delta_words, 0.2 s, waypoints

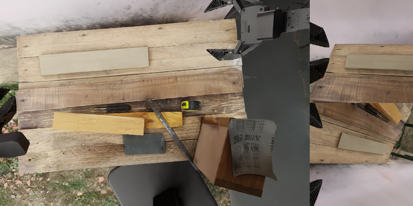R 124 531 238, -77 63 15, -15 -40 90, 95. L -412 552 66, -7 71 70, 7 70 -71, 24. Camera 758, 0 100 8, 100 0 0

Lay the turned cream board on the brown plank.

R left 75 down 47 away 28 tipnear 7 cw 2 tipright 1 L right 0 tipaway 0 open 1
